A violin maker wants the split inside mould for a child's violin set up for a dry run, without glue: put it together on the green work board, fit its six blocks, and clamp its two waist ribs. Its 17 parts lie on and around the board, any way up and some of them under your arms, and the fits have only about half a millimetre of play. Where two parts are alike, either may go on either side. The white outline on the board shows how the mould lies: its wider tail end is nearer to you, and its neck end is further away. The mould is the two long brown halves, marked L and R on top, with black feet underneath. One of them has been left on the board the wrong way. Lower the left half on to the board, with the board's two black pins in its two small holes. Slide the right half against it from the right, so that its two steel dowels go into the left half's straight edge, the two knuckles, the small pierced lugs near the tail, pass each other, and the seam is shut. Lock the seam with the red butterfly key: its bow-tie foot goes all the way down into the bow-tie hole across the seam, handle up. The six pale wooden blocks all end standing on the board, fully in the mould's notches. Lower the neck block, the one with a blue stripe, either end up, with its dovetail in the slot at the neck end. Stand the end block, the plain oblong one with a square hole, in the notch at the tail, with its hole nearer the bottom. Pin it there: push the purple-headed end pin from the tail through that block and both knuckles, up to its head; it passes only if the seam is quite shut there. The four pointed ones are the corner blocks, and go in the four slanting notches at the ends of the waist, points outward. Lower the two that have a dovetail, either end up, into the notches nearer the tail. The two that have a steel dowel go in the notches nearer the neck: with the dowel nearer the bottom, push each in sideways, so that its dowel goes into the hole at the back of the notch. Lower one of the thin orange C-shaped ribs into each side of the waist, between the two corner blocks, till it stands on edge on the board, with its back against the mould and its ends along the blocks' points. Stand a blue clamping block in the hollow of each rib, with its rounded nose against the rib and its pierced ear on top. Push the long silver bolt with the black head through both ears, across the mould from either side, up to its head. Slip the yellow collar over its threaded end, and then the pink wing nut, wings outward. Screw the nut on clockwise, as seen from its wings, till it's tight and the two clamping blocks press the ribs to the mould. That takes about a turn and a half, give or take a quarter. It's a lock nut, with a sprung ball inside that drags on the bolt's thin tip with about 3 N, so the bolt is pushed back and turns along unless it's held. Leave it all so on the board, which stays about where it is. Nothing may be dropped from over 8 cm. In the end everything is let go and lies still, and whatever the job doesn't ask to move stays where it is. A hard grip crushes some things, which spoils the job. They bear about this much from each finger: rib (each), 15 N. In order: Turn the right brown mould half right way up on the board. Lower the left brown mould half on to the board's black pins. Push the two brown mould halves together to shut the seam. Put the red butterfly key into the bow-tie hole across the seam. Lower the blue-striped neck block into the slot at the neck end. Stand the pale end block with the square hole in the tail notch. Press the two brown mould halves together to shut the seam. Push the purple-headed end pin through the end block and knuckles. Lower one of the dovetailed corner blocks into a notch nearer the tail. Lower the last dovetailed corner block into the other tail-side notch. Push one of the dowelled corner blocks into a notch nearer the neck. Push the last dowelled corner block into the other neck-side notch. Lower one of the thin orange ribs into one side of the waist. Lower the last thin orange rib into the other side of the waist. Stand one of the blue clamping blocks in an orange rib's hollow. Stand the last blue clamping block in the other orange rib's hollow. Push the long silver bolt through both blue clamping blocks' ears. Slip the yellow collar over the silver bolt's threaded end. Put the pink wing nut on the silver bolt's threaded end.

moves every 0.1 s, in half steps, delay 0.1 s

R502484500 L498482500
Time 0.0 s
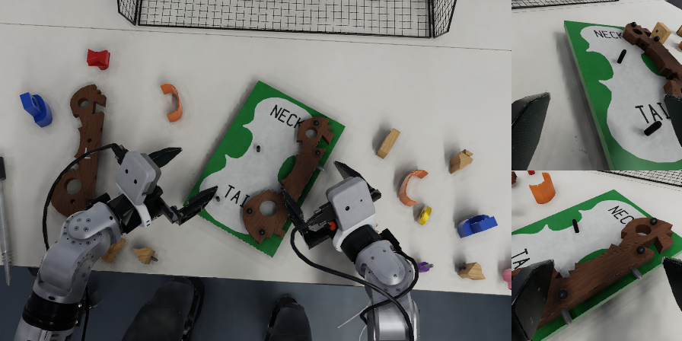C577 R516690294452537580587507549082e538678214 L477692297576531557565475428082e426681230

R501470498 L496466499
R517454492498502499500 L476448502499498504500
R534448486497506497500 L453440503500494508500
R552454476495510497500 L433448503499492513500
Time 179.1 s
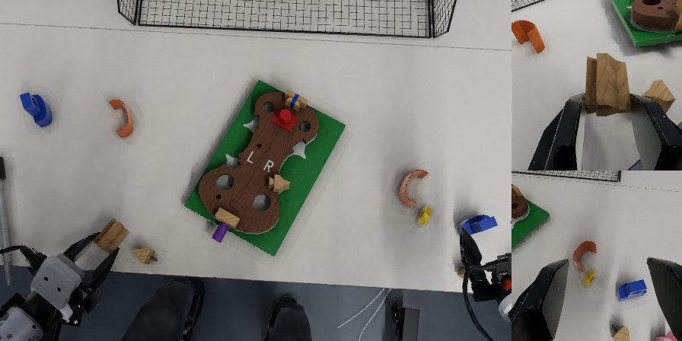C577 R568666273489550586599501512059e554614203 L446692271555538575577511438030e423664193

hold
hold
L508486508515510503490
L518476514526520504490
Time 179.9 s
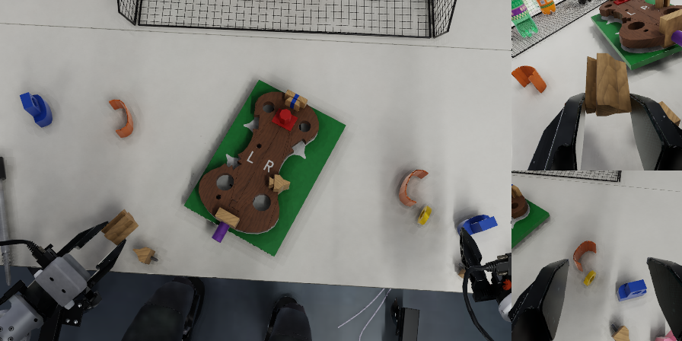C577 R568666273489550586599501512059e554614203 L450687274565525572565529430030e422668197

L526480513535528510490
L525480511535528510490
L524482513535530510490
L523484511536530512490
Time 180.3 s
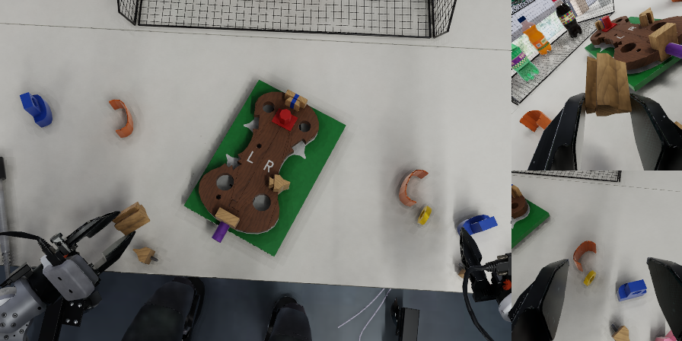C577 R568666273489550586599501512059e554614203 L454683276575514564551549429030e420672204

L521486512536528512490
L521486512536528512490
L521486512536528512490
L521488512536528512490
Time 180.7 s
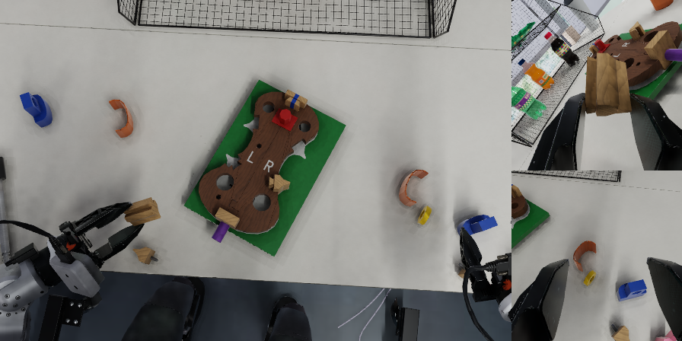C577 R568666273489550586599501512059e554614203 L458681279586507551533569435030e419675214

L521488512536526512490
L519490512536526514490
L519492512536526514490
L519492512537528516490
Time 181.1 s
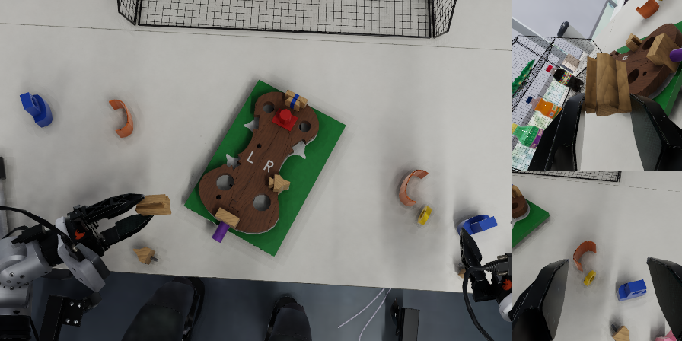C577 R568666273489550586599501512059e554614203 L462679281593504538517584448030e419677224

L519494512535528517490
L517492512535526517490
L517494512535526517490
L517494512535526517490
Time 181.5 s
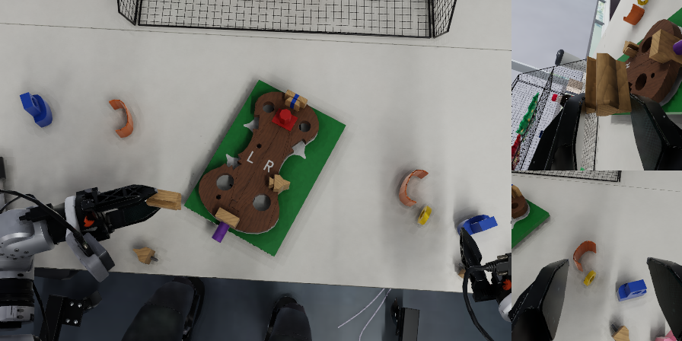C577 R568666273489550586599501512059e554614203 L466677284597507523501594466030e420676235

L517496512535524519490
L517496512535524519490
L518496514536524520490
L518496514536524520490
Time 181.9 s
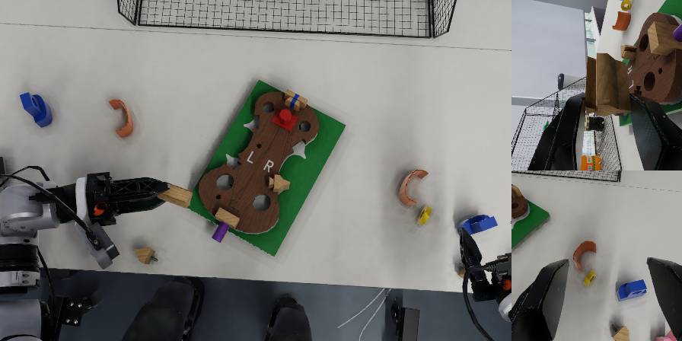C577 R568666273489550586599501512059e554614203 L469677286598514510487598488030e421673245

L518498514536524520490
L516498517536524522490
L515504519536524524490e475436545
L516510517535524527490
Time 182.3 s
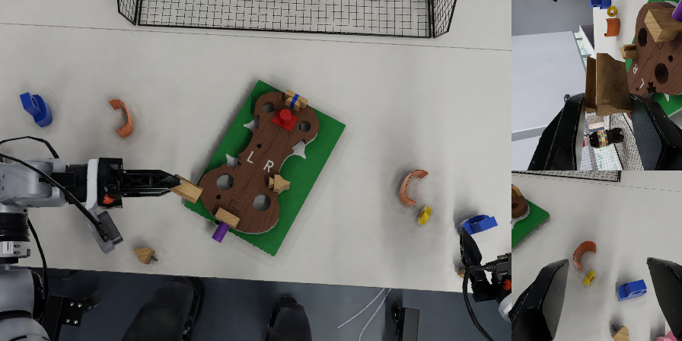C577 R568666273489550586599501512059e554614203 L472676288597524502476597509030e420668253

L518504516535520525490
L519498520536518524490
L517496521537518526490
L517496521537518526490
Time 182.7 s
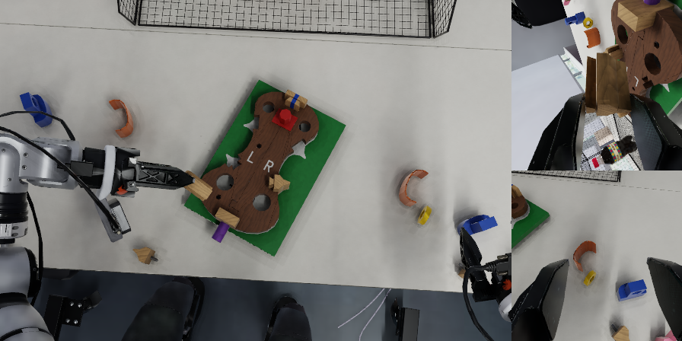C577 R568666273489550586599501512059e554614203 L476678291591541495463586534030e421661259

L517496521535518527490e504460526
L518496523537516528490e502456524
L518496525537514528490
L523498519535514527490
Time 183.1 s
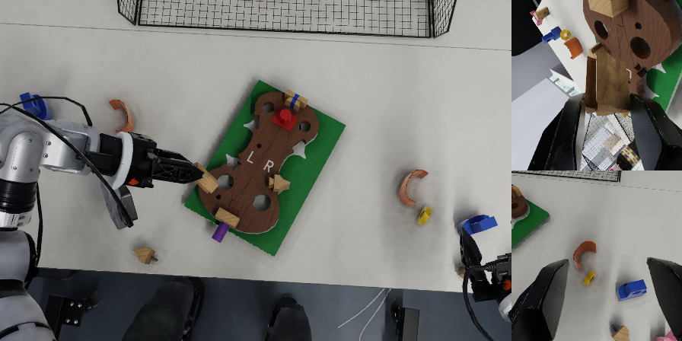C577 R568666273489550586599501512059e554614203 L478679293583556495454572552030e422656263

L520496524535512529490
L522496524535512529490e515464521
L520496526536510531490e515462521
L520496524536508531490
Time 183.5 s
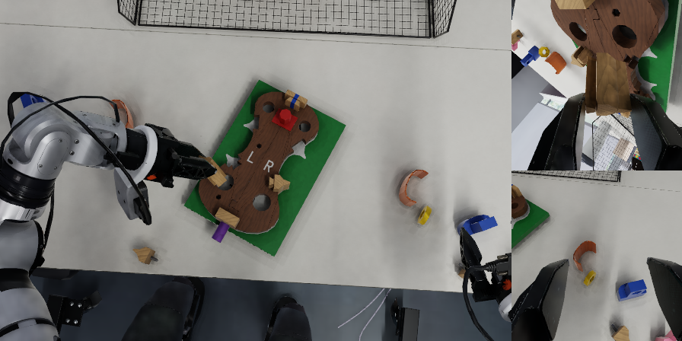C577 R568666273489550586599501512059e554614203 L481680297568573503446547570030e426652267

L525498521533506529490
L525496521533506529490
L523498521534504531490e527470518
L520498522532502530490e524466517
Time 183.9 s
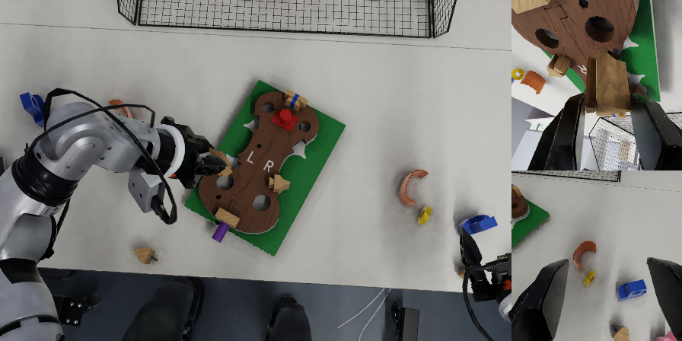C577 R568666273489550586599501512059e554614203 L485682300552584515443521580030e430649270

L514498517521500520490
L513502511512498509490
L511498512509498504490
L513496513511498502490
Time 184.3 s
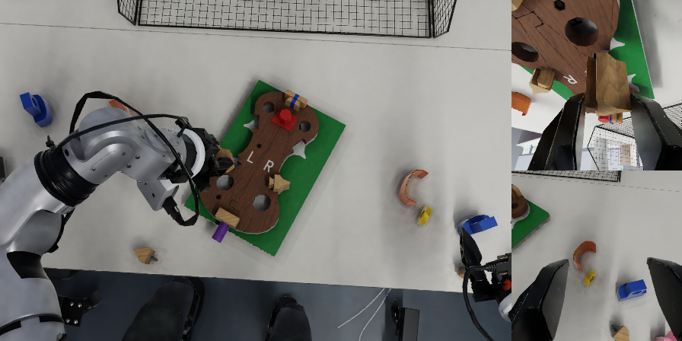C577 R568666273489550586599501512059e554614203 L486685301542588523442507581030e433646272

L511498512511498502490e503484503
L510498516511498502490e503482503
L509496514509498502490
L512490509506498499490
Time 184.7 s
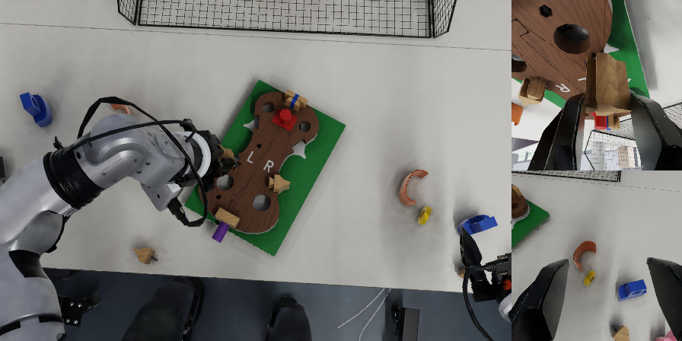C577 R568666273489550586599501512059e554614203 L486688301538589526442501582030e434646272

L509484512505498497490
L507482511503498497490
L507482511
L507482511505498497490
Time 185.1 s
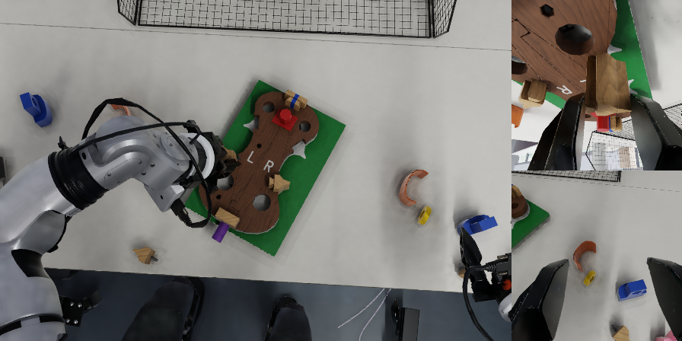C577 R568666273489550586599501512059e554614203 L487688302538589526442501581030e434645272

L507482511503498495490
L508484508
L506486507
L503492503
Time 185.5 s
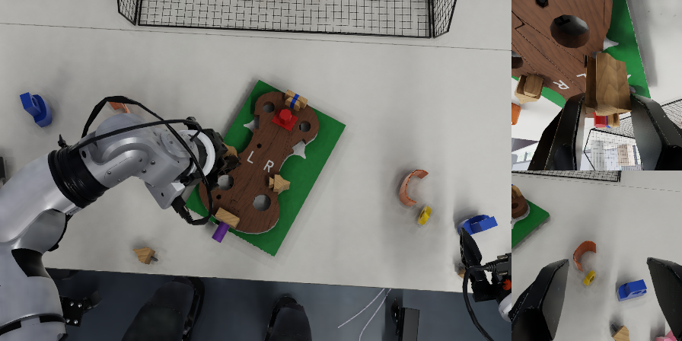C577 R568666273489550586599501512059e554614203 L487687303538588528441500581030e435645272

L502496501
hold
hold
hold
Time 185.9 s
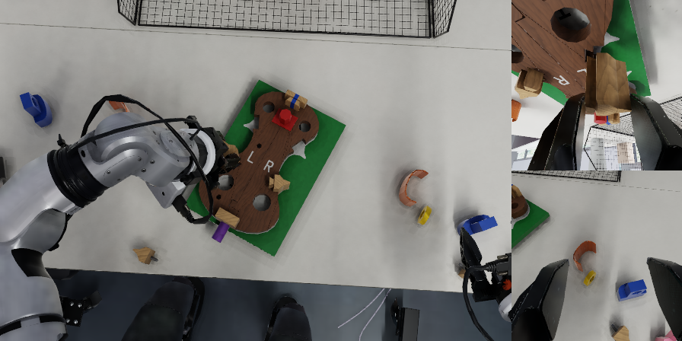C577 R568666273489550586599501512059e554614203 L487686303539588528441501581030e436644273

hold
L500502500496500507490
L502504500491502514490
L501512498486502520490
L497520495483500523490
L491520498489498515490
